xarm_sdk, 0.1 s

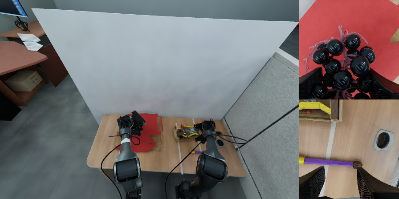R 283 -309 130, 6 -31 -95, 23 -92 31, 47. L 322 195 158, 36 -15 -92, -66 -73 -14, 64. Camera -120 79 924, 69 3 -72, 8 -100 3
right.set_servo_cartesian([282.6, -308.6, 129.6, 161.7, 0.9, 13.8])
right.set_gripper_position(404)
left.set_servo_cartesian([321.6, 194.5, 157.7, -171.1, -21.3, -45.3])
left.set_gripper_position(545)

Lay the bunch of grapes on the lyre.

right.set_servo_cartesian([280.0, -316.3, 131.7, 161.4, 2.2, 19.9])
right.set_gripper_position(405)
left.set_servo_cartesian([310.9, 156.7, 149.5, -173.2, -20.4, -48.6])
left.set_gripper_position(339)
